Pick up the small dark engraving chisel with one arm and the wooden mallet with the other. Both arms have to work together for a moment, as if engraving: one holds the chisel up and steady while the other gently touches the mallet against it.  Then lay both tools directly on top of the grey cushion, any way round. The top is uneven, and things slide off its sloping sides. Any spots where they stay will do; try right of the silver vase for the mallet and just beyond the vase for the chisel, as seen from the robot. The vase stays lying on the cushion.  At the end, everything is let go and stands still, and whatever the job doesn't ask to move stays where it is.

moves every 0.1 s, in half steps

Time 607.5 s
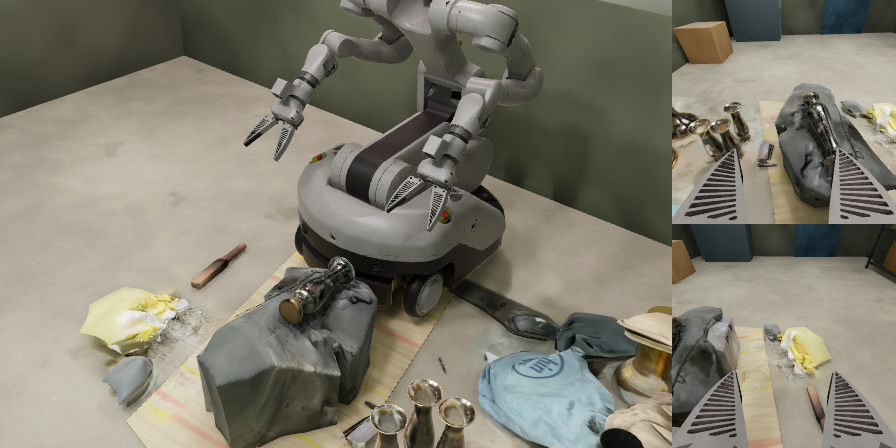C535 R444753707446560442427500568119e558709802 L545753616447561440425501567119e646706726

L501506499e499502499
L503520494501498499500e497506494
L506540486506496497500e494514487
L508560476507492496500e488522478
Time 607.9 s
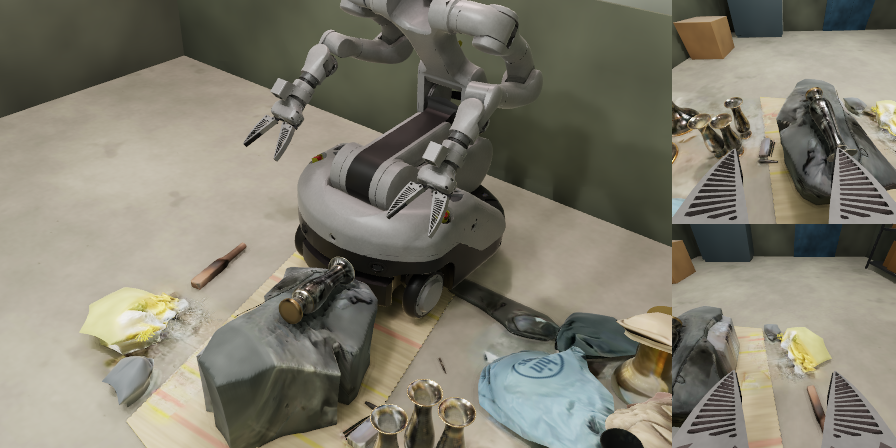C535 R444753707446560442427500568119e558709802 L546759614450563441424500565119e645708724

L514580468509490495500e484526474
L517596465510488496500e482530471
L523606457512486495500e479532465
L528614453513484494500e474536456
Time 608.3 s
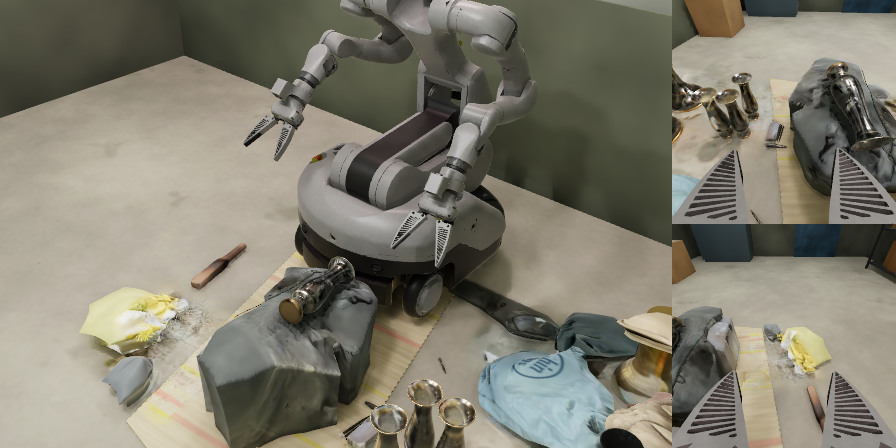C535 R444753707446560442427500568119e558709802 L551779607458570442418499558119e642714718

L531622451516482494500e470540449
L535628449516478494500e466538445
L539630448519476494500e463538439
L543628450520474492500e461536436
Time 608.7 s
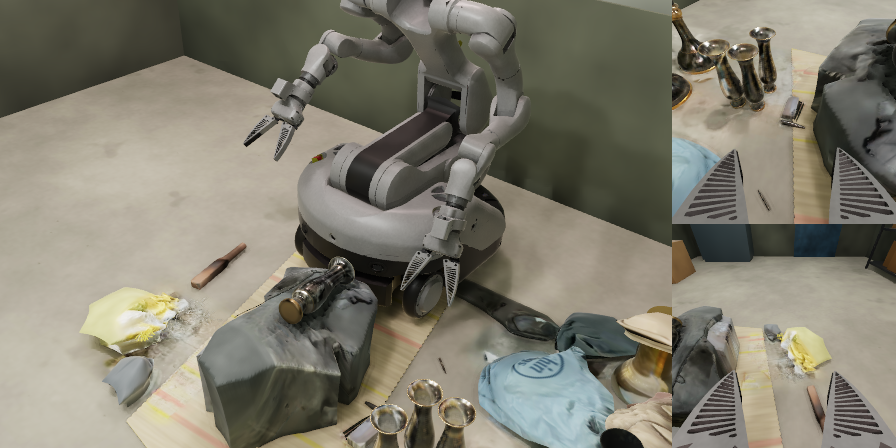C535 R444753707446560442427500568119e558709802 L560806598471579446410496543119e635721707

L545626454520474492500e458534433
L544624462522472494500e455530433
L541616468523472495500e455526430
L538606476523472495500e454522428
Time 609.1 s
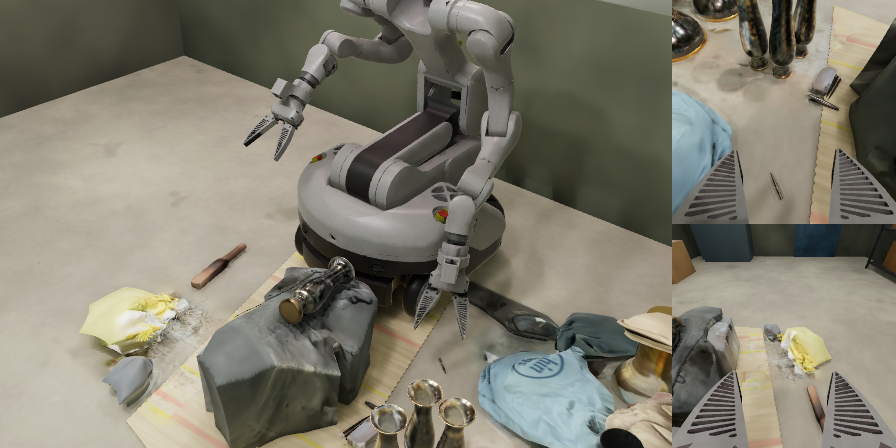C535 R444753707446560442427500568119e558709802 L570832593485588456403496524119e627726694

L532598485524470494500e454516428
L526590496526470496500e454512428
L518578502524472497500e455508433
L512566510523474498500e459504437
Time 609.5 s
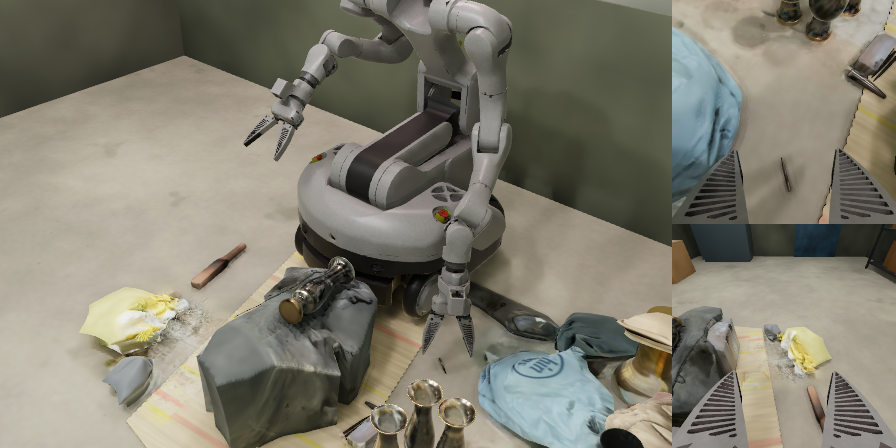C535 R444753707446560442427500568119e558709802 L576851595496596471400497503119e618728681

L503556519524476500500e460500441
L499546523523478498500e462496443
L489536526521482500500e466494447
L489528526520484501500e470494455
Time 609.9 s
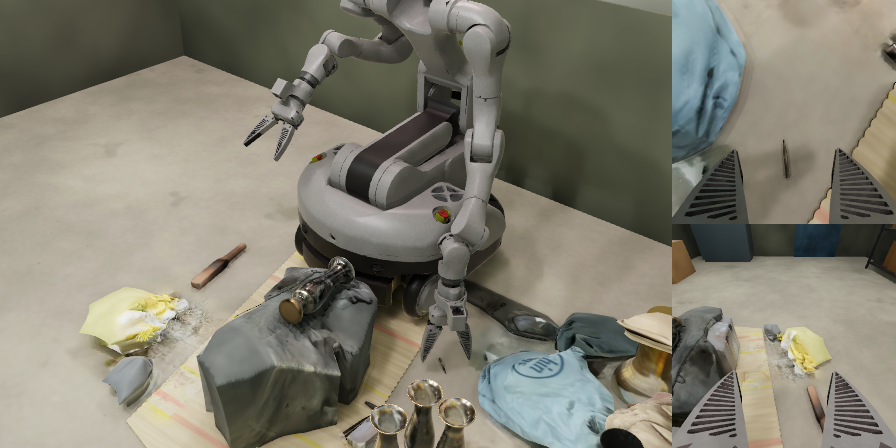C535 R444753707446560442427500568119e558709802 L577860601500599487401499489119e612728671

L489520524517486501500e475494461
L485514522514488501500e480494469
L488508516510492499500e484494477
L491502505506496500500e491496487
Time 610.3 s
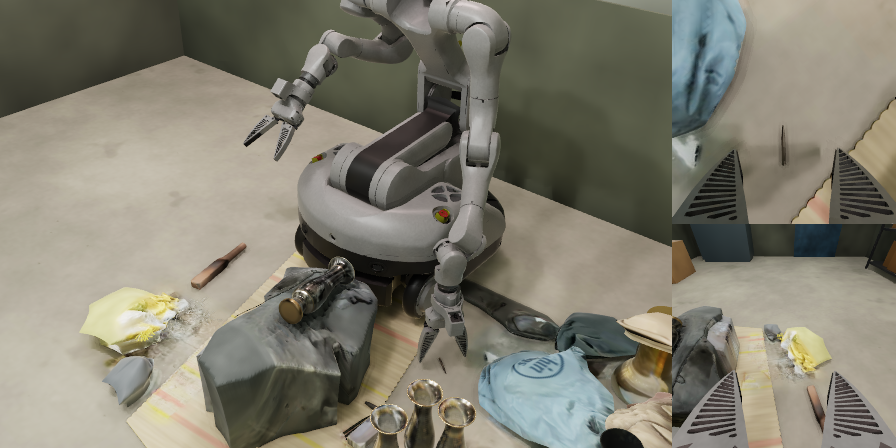C535 R444753707446560442427500568119e558709802 L575863605501600496402500482119e608727665

L494500500e497498494
hold
hold
hold
hold
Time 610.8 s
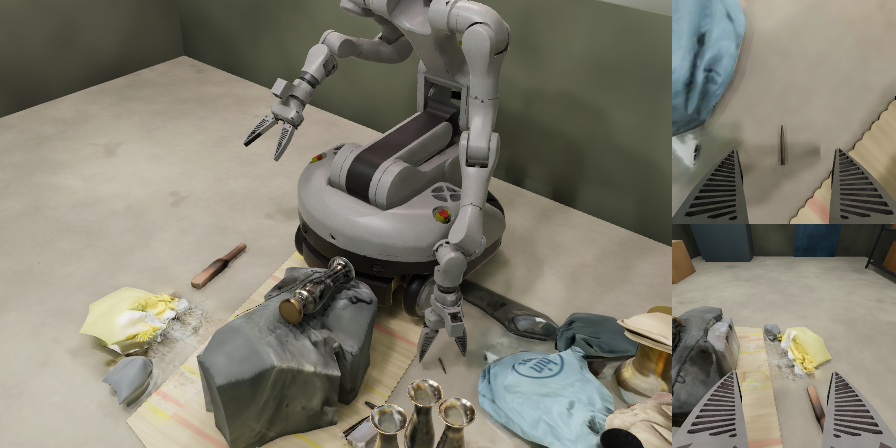C535 R444753707446560442427500568119e558709802 L575863605501600496402500481119e607727665

L499504501500500500460
L500508503500500500460
L504508502500500500460
L507506499499500499460
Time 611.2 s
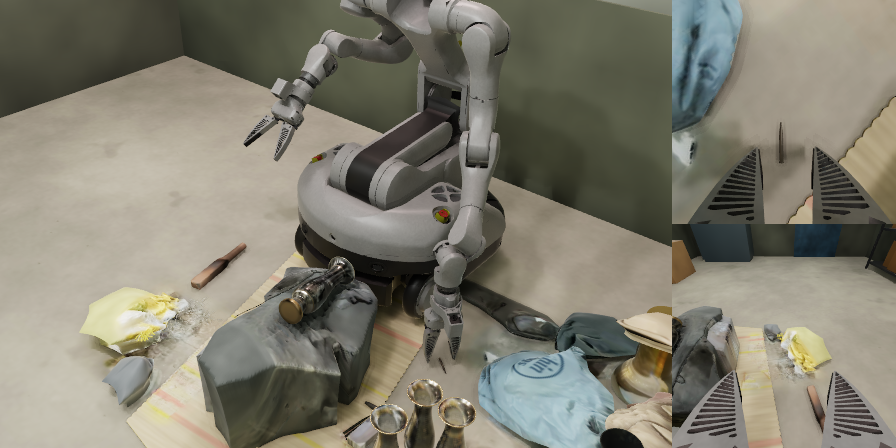C535 R444753707446560442427500568119e558709802 L574864606500600497402500481054e607727664

L509508498499500499460
L506508500499502499472
L508508500499502499488
L507508499
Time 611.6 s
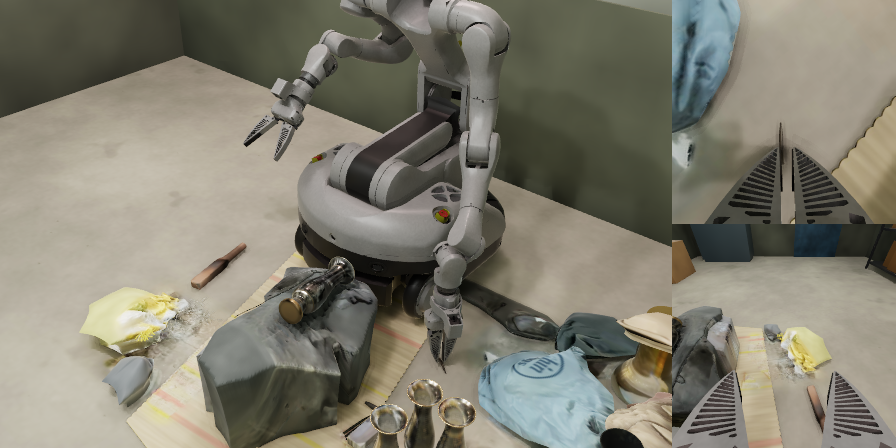C535 R444753707446560442427500568119e558709802 L574866607500600496402499482014e607726664

L511510501
L508508500
L507508499
L507508499
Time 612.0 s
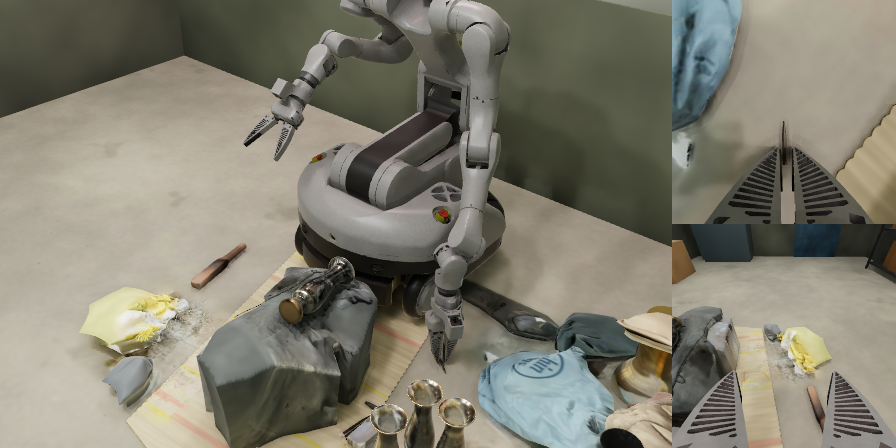C535 R444753707446560442427500568119e558709802 L575867608500600497402500482014e608726663

L506504497
L504500496
L504500496
L504500496
L504500496
L503500497
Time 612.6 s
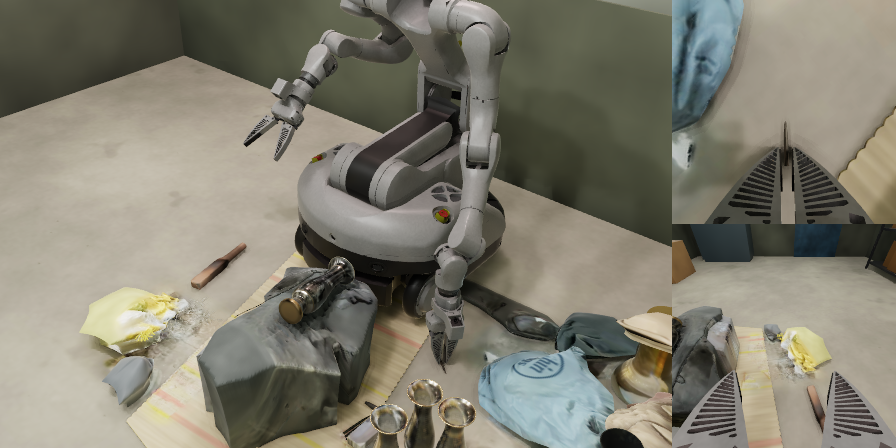C535 R444753707446560442427500568119e558709802 L576868607501600496402500482014e608726663

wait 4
L500502500
hold
L500502500
L499504499
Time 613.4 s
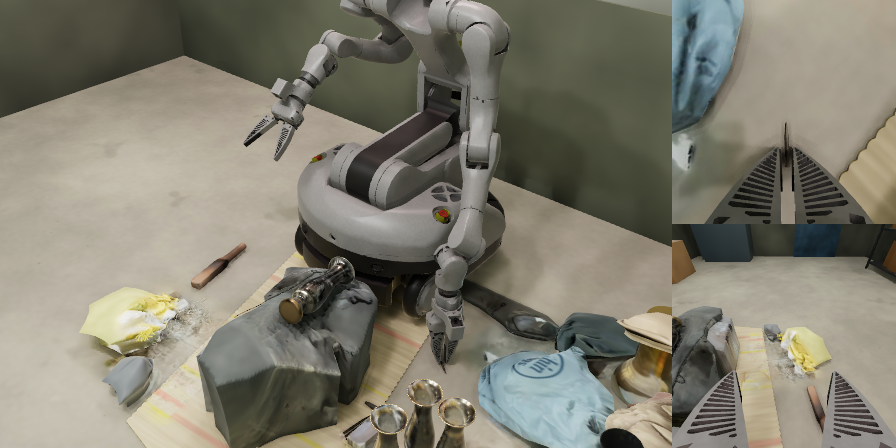C535 R444753707446560442427500568119e558709802 L576868607501600496402500482014e607726663

hold
L500502500
L500502500
L500504500
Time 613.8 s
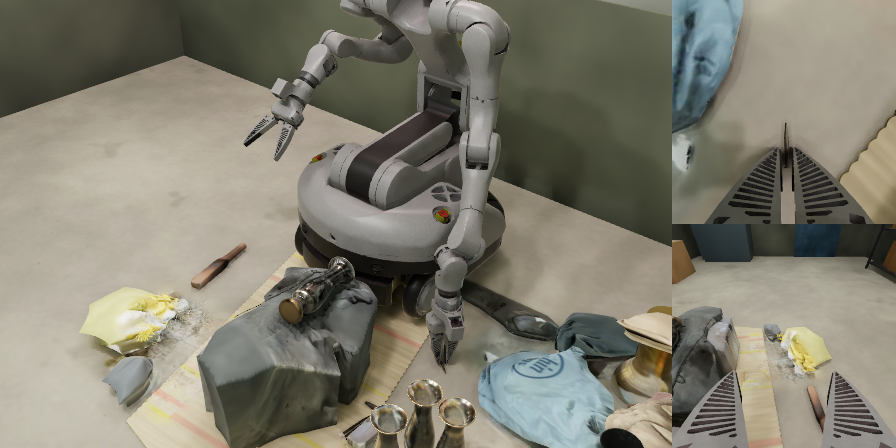C535 R444753707446560442427500568119e558709802 L576869607501600496402500482014e607726662

hold
L500502500
L500504500
hold
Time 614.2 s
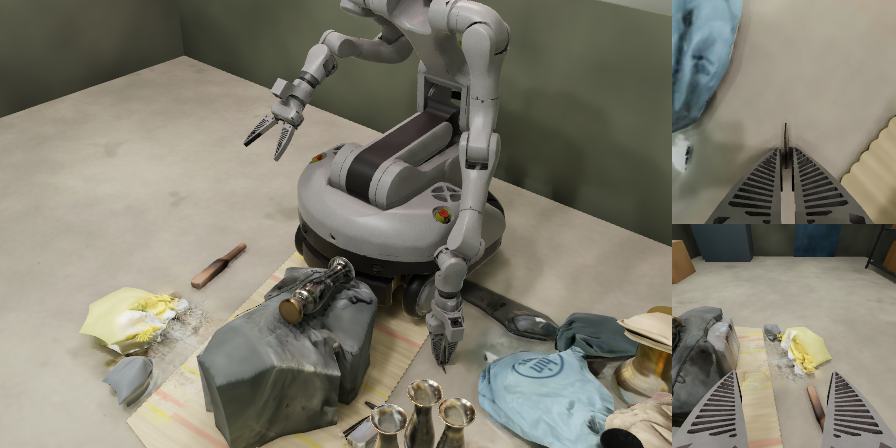C535 R444753707446560442427500568119e558709802 L576869607501600496402500482014e607726662

hold
hold
hold
L500500500500502500495
L500500500500502500495
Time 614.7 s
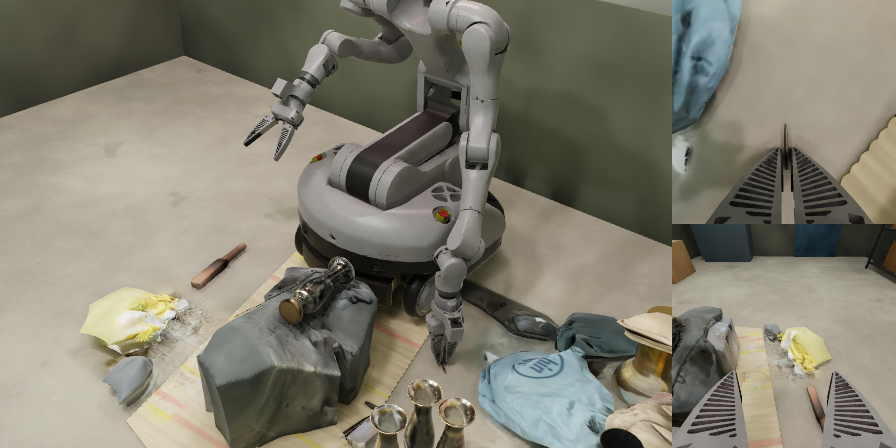C535 R444753707446560442427500568119e558709802 L576869607501600496402500483009e607726661

L501500501500500500495
L500500503500500500495
L500500503500500500495
L503502503
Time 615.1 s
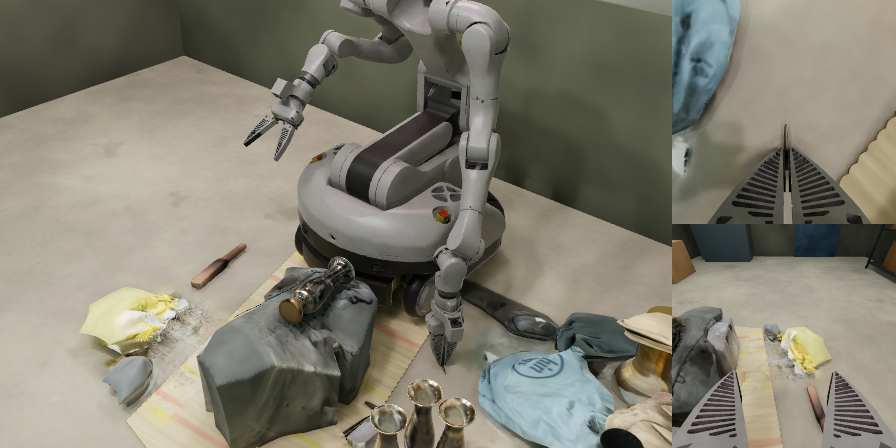C535 R444753707446560442427500568119e558709802 L576869607501600496402500483005e607726662

hold
L501500501500500500506
hold
hold
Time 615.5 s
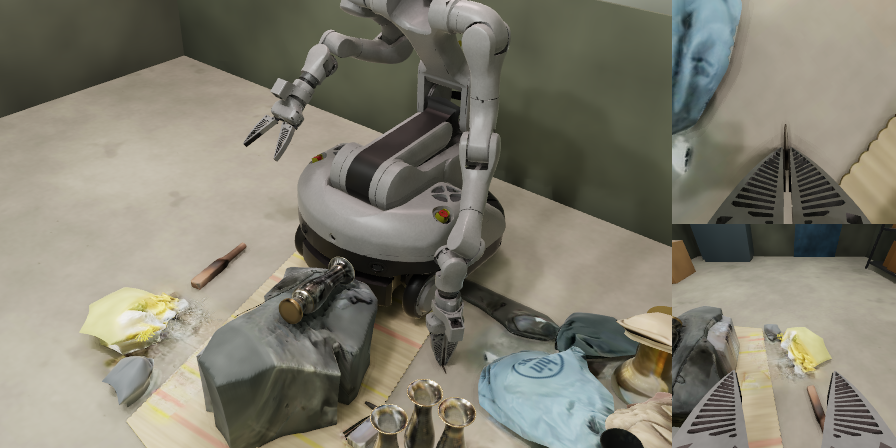C535 R444753707446560442427500568119e558709802 L576869607501600496401500483005e607726662

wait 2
L500496500501500501508
L500492500
L499482499
L496474501
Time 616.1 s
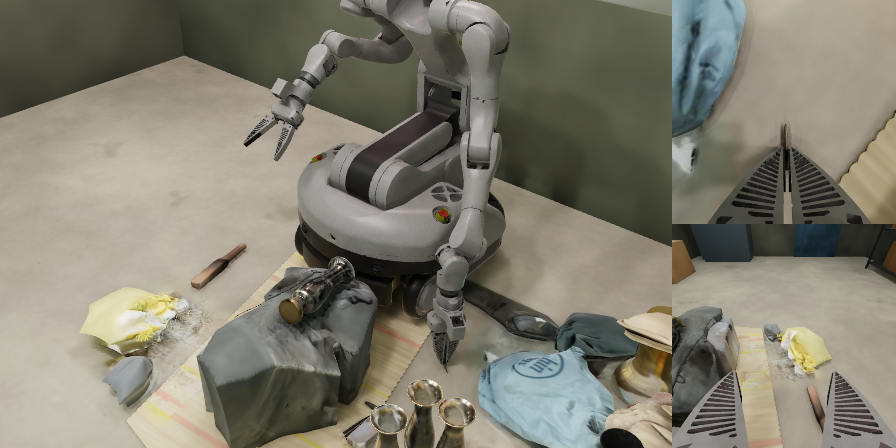C535 R444753707446560442427500568119e558709802 L577867606501600496401500483005e608726663

L494470505
L495472507
L496480504
L496492504
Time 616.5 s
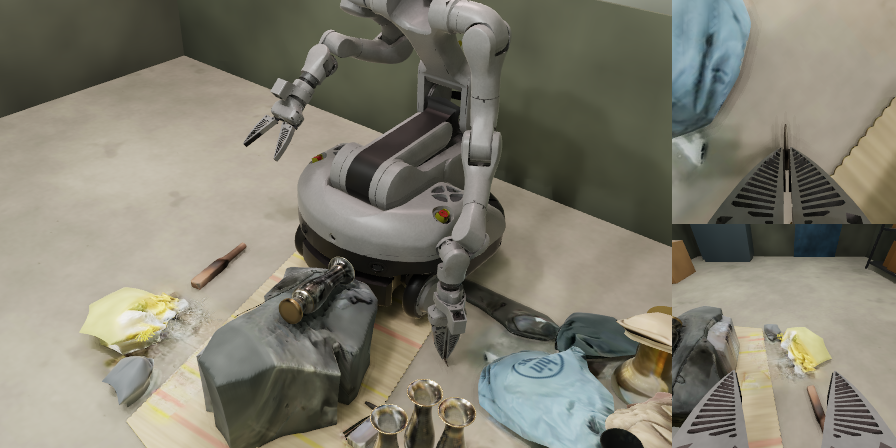C535 R444753707446560442427500568119e558709802 L577862606501600496401500483005e609727667

L494498503
L494500503
L494498503
L494498503
L494500503
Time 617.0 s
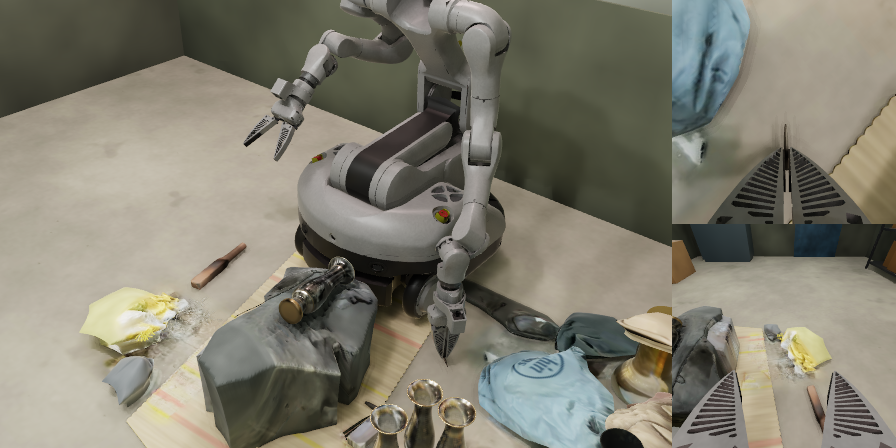C535 R444753707446560442427500568119e558709802 L576862607501600496401500483005e609727667

hold
hold
L493496490497498500500e499500501
L483484461490496501500e500500503
L467466422480494505500e503500503
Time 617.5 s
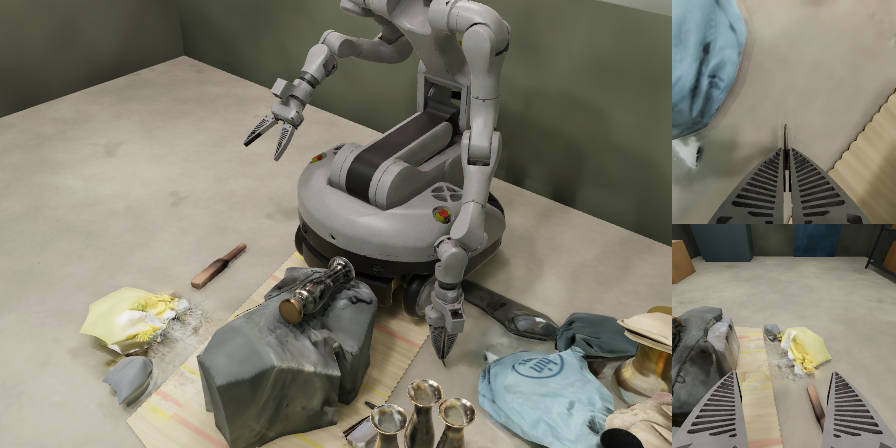C535 R444753707446560442427500568119e558709802 L573860602499600492402498481005e609727668

L453446389470492508500e506500503
L438422367463488512500e510500505
L422396357458484516500e510500505
L406370358456482523500e513500505
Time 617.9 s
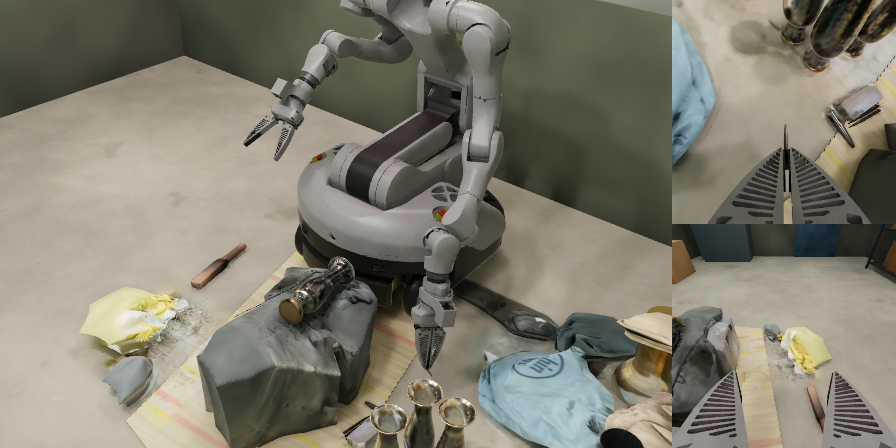C535 R444753707446560442427500568119e558709802 L557842577490594466405481475005e610727668

L393348373456482529500e513500505
L385330397460480533500e512500508
L379320426467478541496e511500506
L379318459474480545500e512500508
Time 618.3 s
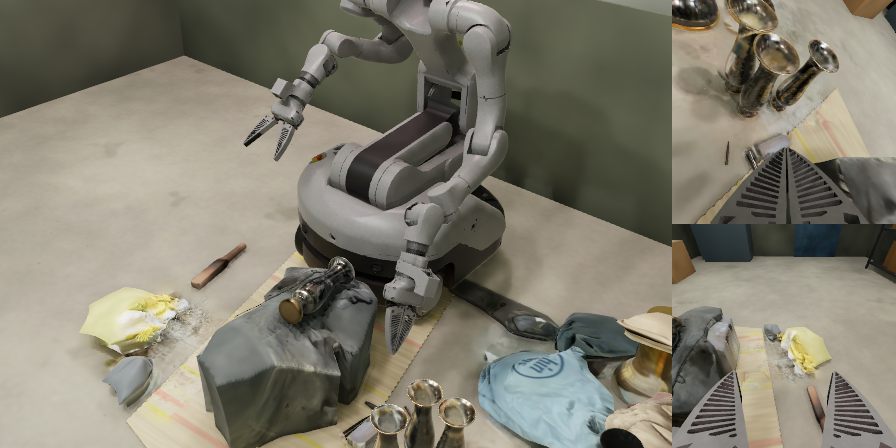C535 R444753707446560442427500568119e558709802 L531808559473577442418450472000e612727669

L500500500500500500500
L500500500500500500500
L485472492495496507500
L475464493495498510508
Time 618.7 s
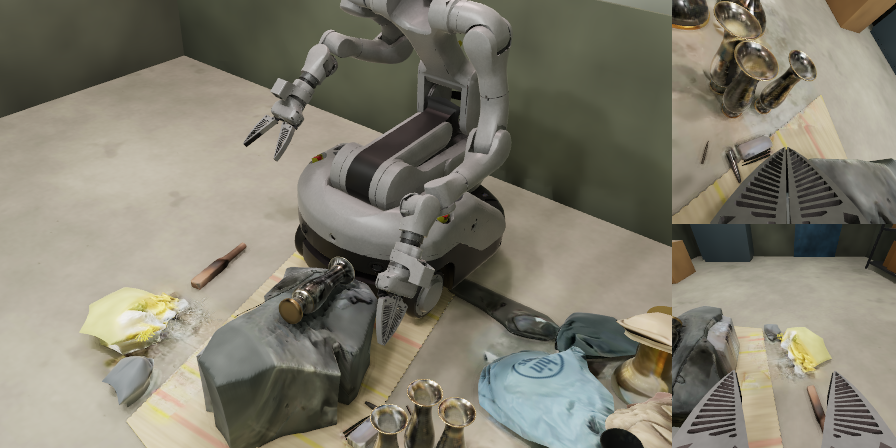C535 R444753707446560442427500568119e558709802 L528803559471575440421446471000e613727669

hold
Le493504507
L499496499e493504507
L496496498
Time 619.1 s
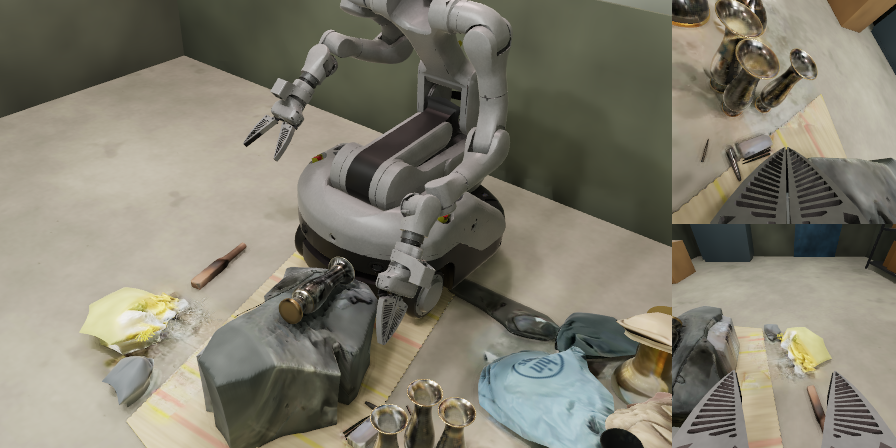C535 R444753707446560442427500568119e558709802 L528804559470575441421446471000e613727670

L499496496
L502498496
L502498496
hold
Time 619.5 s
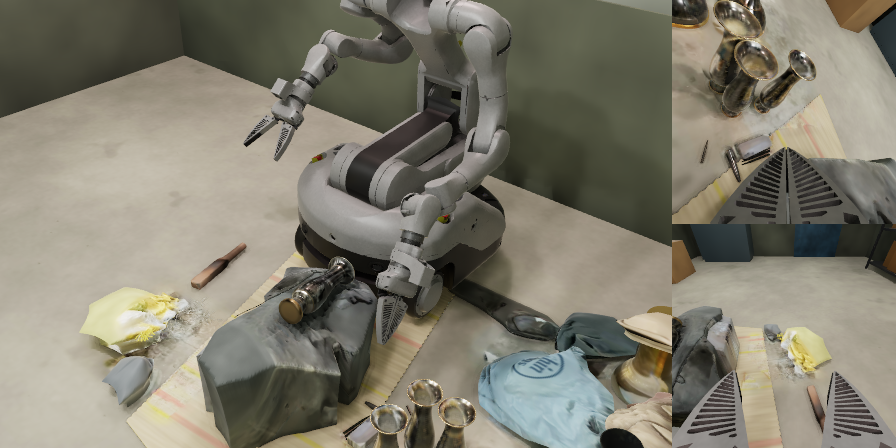C535 R444753707446560442427500568119e558710802 L528803558470575440421446471000e613727670

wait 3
R499504501e499502499
R494516500e494506497
R487532501504500499500e488512492
R480550502506500497500e479522486
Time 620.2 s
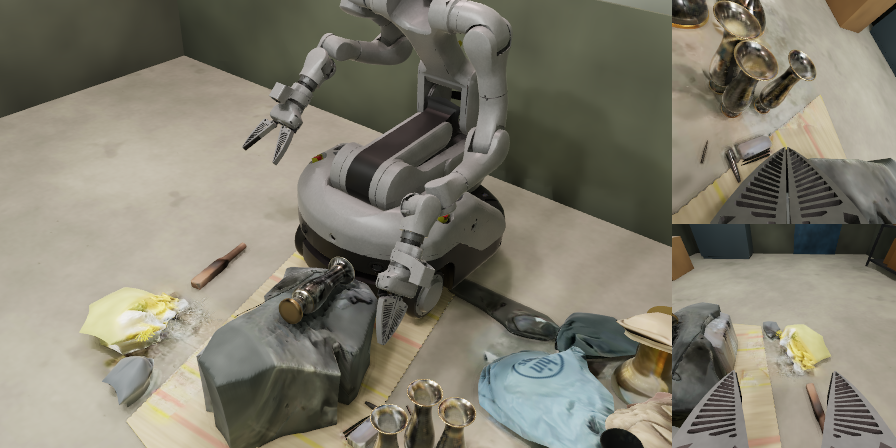C535 R443758707446562443427499568119e556711801 L528803558470575440421446471000e613727670

R473564497506500497500e474526483
R465576500507500499500e471528480
R460584498509500498500e464532476
R458594498510500496500e459536473
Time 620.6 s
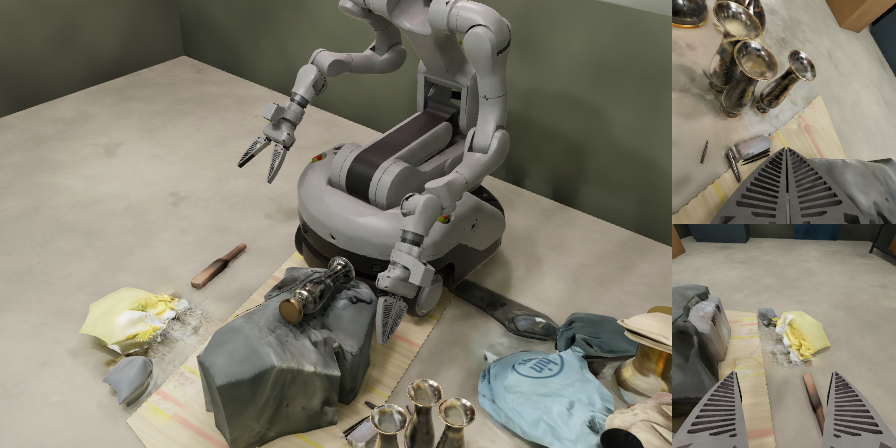C535 R437775708448567447427497568119e551717797 L528803558470575440421446471000e613727670

R453602499511498498500e453536469
R449608500511498498500e451536466
R448610502513498496500e445536461
R445612504513498496500e440536457
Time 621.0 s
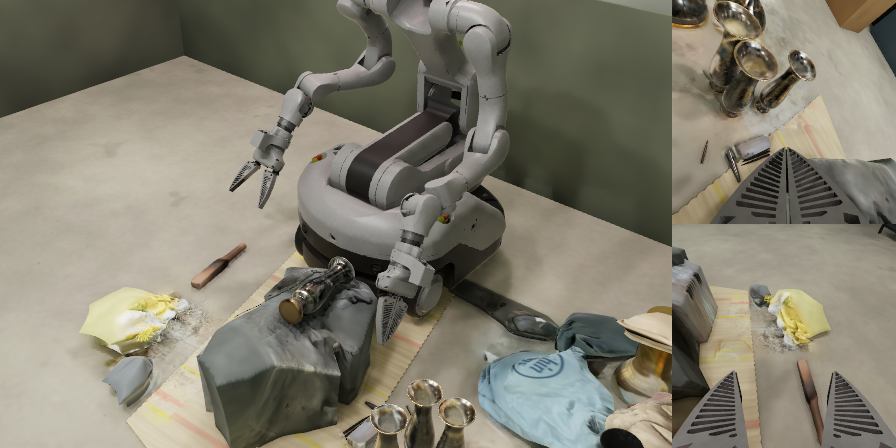C535 R430796709451573452426494567119e542723791 L528803558470575440421446471000e613727670

R442610504514498495500e437534454
R444608507514498495500e434530452
R443604509514498495500e433526450
R446602512514498495500e430522450
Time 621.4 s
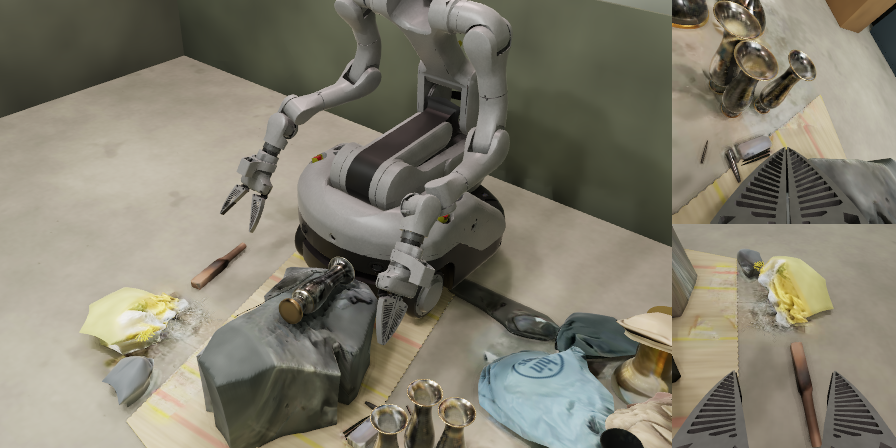C535 R420822712456581461424490564119e529729781 L528803558470575440421446471000e613727670

R447594513515498492500e429518448
R451588515515496492500e429514448
R454578515513496494500e432508449
R460572515513496494500e434504452
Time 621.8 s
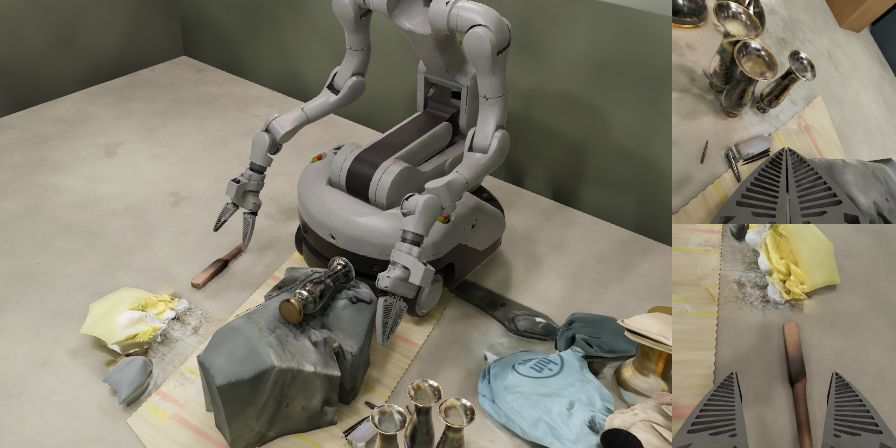C535 R413841717462587469422488561119e516731772 L528803558470575440421446471000e613727670

R465564515512498492500e436500453
R470556514512498492500e439498453
R474548513512496492500e441494456
R478540512509496492500e447492462
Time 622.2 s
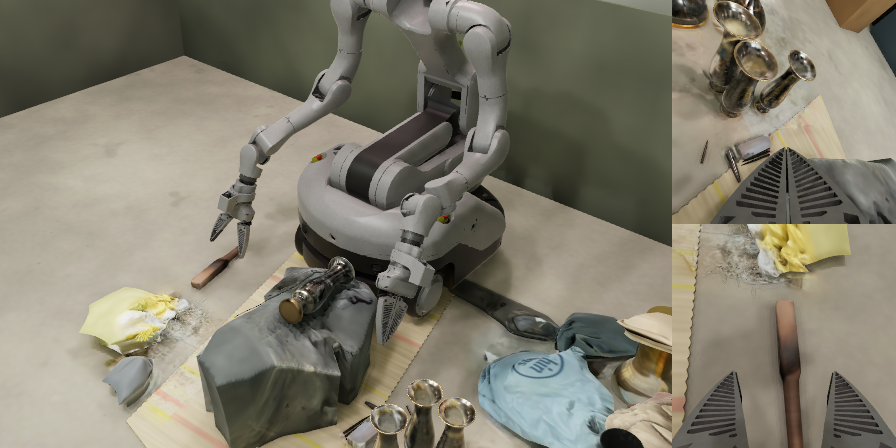C535 R409854721469592476420488558119e504731763 L528803558470575440421446471000e613727670

R484532509507496493500e453490467
R488526508507498493500e460490468
R493520507505498493500e466490474
R494514503503498494500e473492479
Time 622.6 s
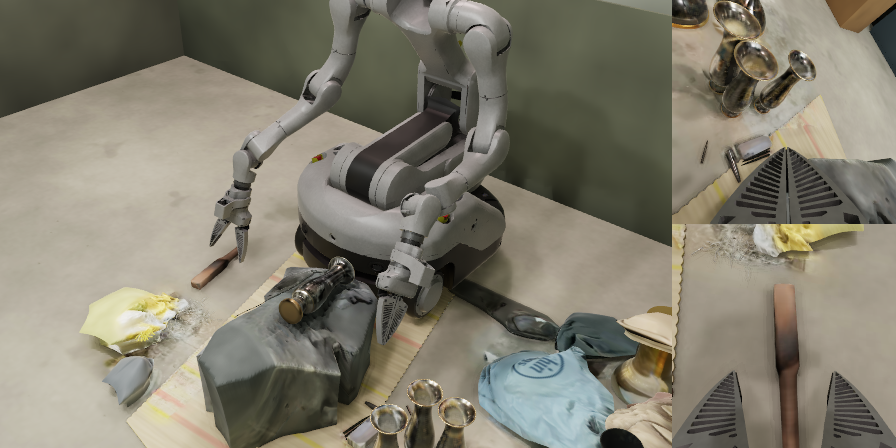C535 R408859724474595480418490557119e497729758 L528803558470575440421446471000e613727670

R494508503e481494485
R492502500e489496491
R494500497e493498495
R494498497
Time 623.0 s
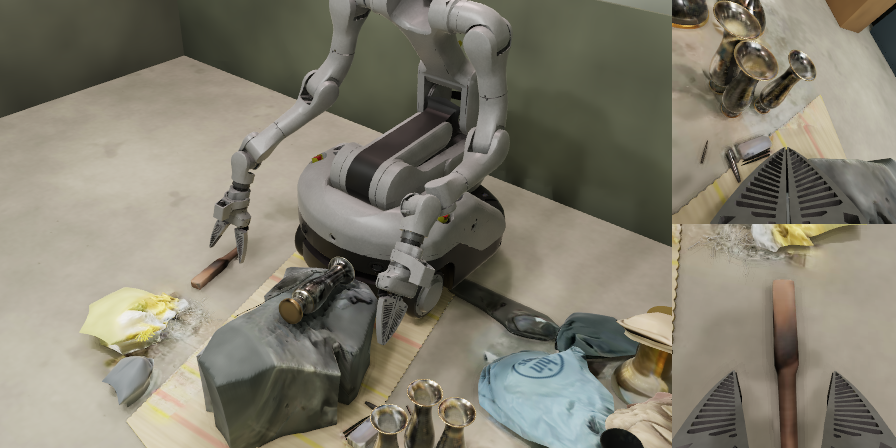C535 R408861724476595481418490556119e495729756 L528803558470575440421446471000e613727670

R494498497
R496498498
R496498498
R496498498
R496498498
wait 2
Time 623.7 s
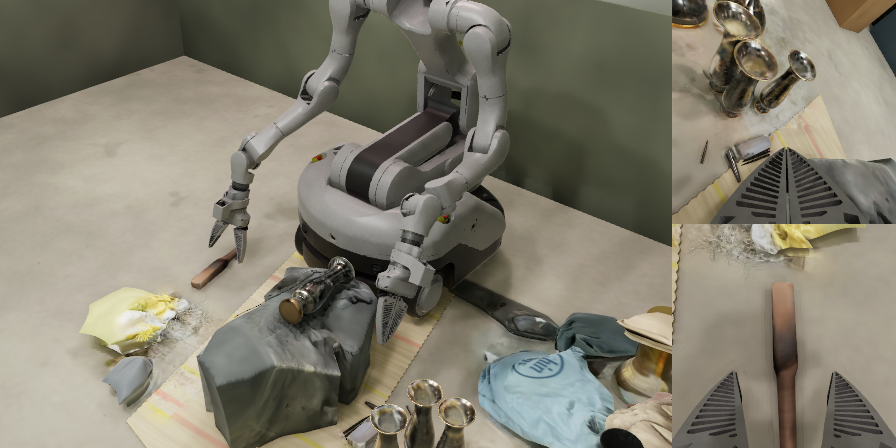C535 R407860724475595481418490556119e495729756 L528803558470575440421446471000e613727670

hold
hold
R501506501501498499460 L500500500500500500540
R501510501501496499460 L500500500500500500540
R500510500500496500460 L500500500500500500540
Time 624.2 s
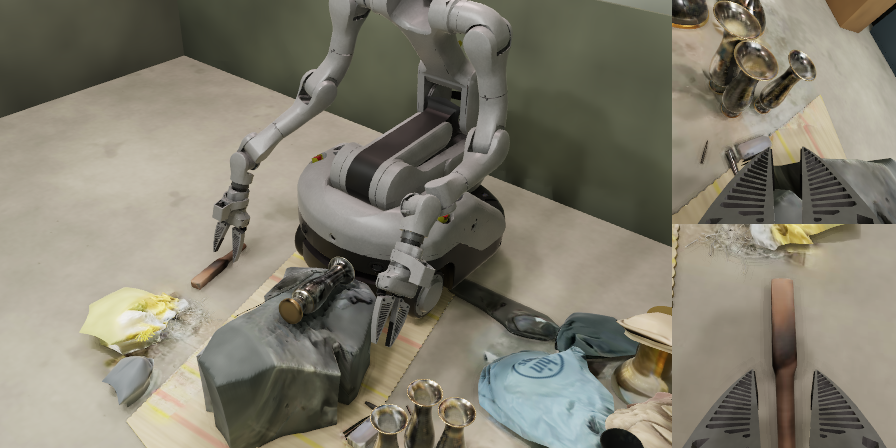C535 R407862725476595481417490556070e494728755 L528803558470575440421446471040e613727670

R500510497500498500482 L500500500500500500540
R501510499500498500491 L500500500500500500535
R500508497 L500500500500500500519
R500510497 L500500500500500500506
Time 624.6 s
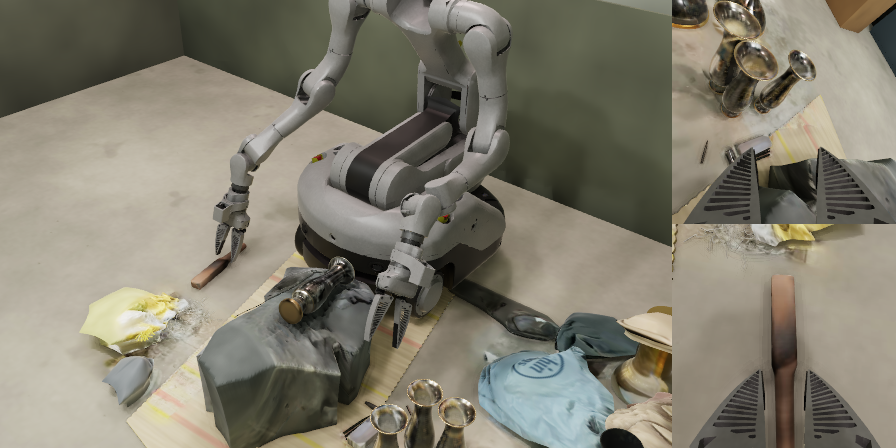C535 R407864725476595481417490555056e492728755 L528803558470575440421446471079e613727670

R502510496 Le491504508
R502508496500498500500 Le490504509
R500508497 L496500504
R500508497
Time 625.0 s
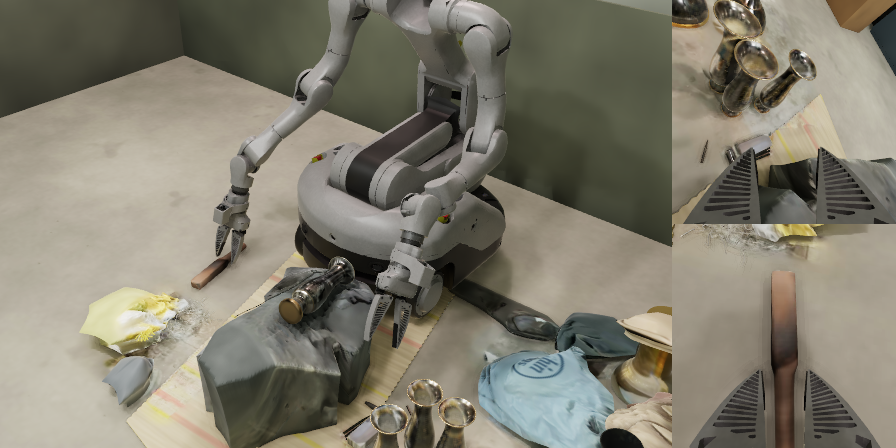C535 R407865726476595481417490554056e490727753 L528803559470575441421446471079e612728671

R502508496500496500500
R502508496
R500508497
R500506497
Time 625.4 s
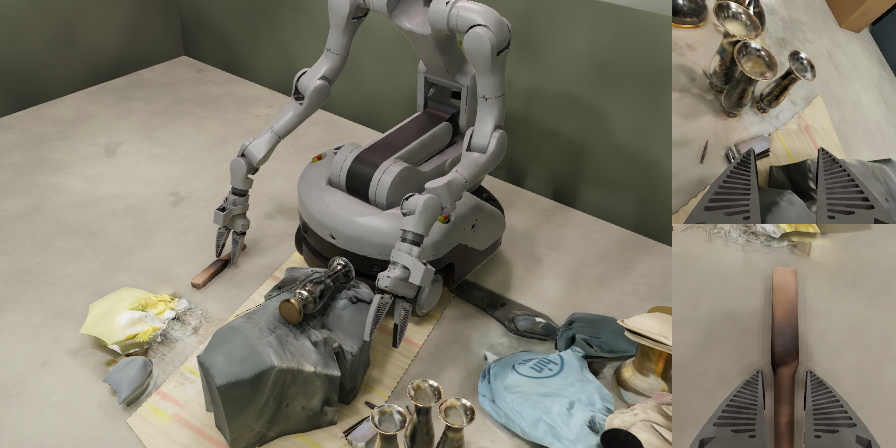C535 R407867726476595481416490553056e488726752 L528803558470575440421446471079e612728671

R502504496500498500460
R502502496500498500460
R500500497500500500463
R502500496500500500474
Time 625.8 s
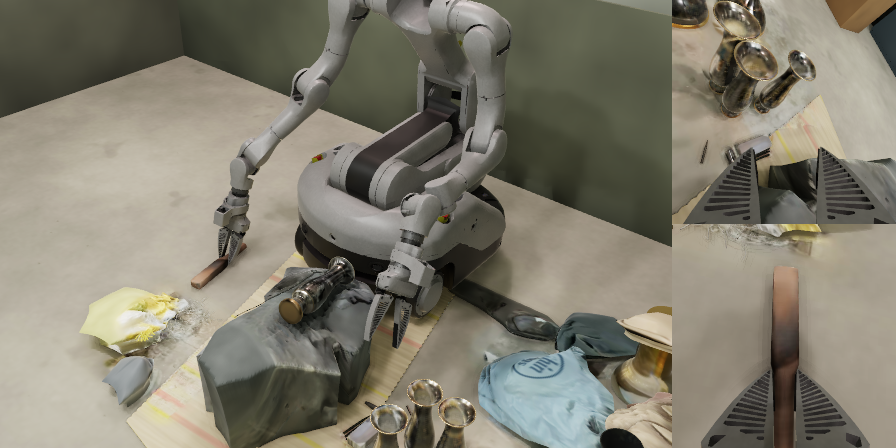C535 R407867726476595480416490553027e488726752 L528803558470575440421446472079e612728671

R502500496500500500474
R500500497500500500474
hold
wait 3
R500488500
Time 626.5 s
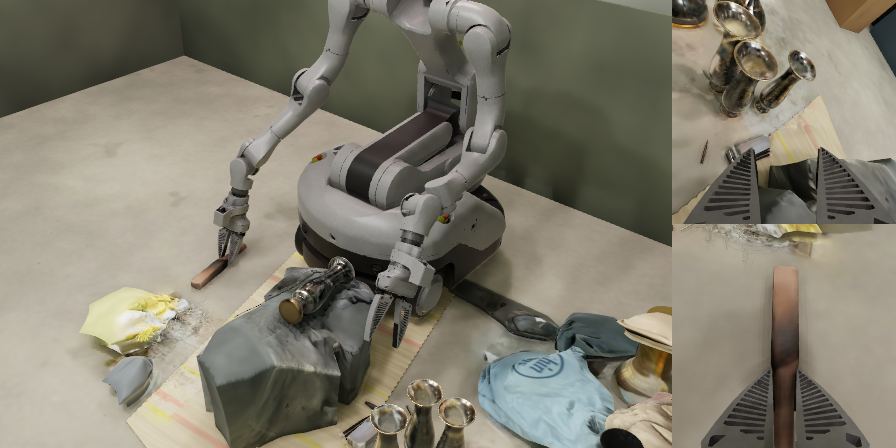C535 R406866725476595480416490553027e488726752 L528803558470575440421446472079e612728671

R499476499
R503474506
R507478510
R504478510
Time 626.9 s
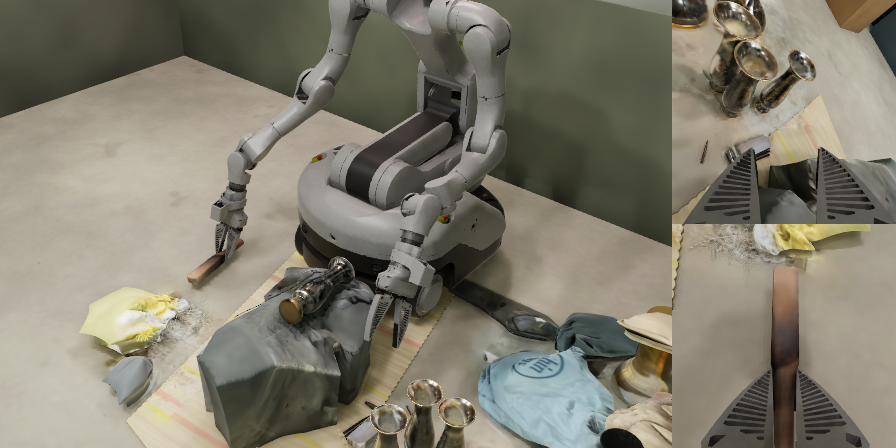C535 R405860724476595480416490553027e492728756 L528803558470575440421446472079e612728671

R502476509
R502478509
R504490510
R505500512
